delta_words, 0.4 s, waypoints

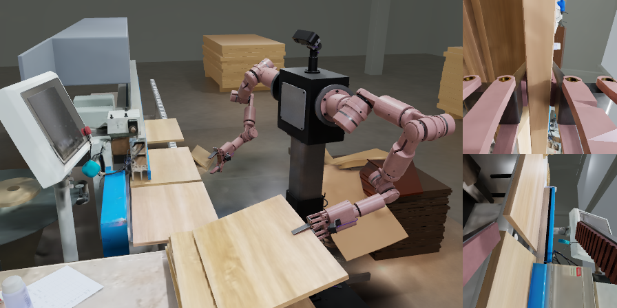R -107 822 2074, -53 18 -83, -10 -98 -15, 80. L 209 717 1219, -93 31 -21, -30 -95 -7, 16. Camera 923, 0 34 94, 100 0 0

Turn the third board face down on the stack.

R right 0 open 1 L right 10 down 38 away 6 tipnear 1 tipleft 7 close 15
